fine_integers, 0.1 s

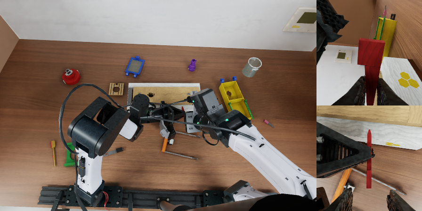R 262 -93 152, 43 22 -88, 20 -97 -14, 34. L 305 -66 104, 18 -97 -14, -17 11 -98, 11. Camera -32 33 836, 45 0 -89, 3 -100 2
26165,-9301,15184,-28675,-2469,-6790,3414,30519,-6589,10400,-3878,23164,-20485,1062

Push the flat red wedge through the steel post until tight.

26319,-9005,13341,-28802,-2550,-6650,3398,30518,-6588,10417,-3875,23162,-20486,0
